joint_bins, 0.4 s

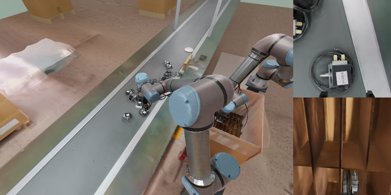R joints 154 -46 114 -140 -102 -215, 131 -59 -112, 6 -37 -93, 98 20 -2, 8. L joints 68 -65 103 -128 -91 -105, 594 408 97, 0 0 -100, -100 10 0, 49. Camera 143 874 958, 44 -49 -75, -76 -65 -2

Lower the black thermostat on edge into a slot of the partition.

128 129 128 127 128 128 1 128 128 128 128 128 128 140
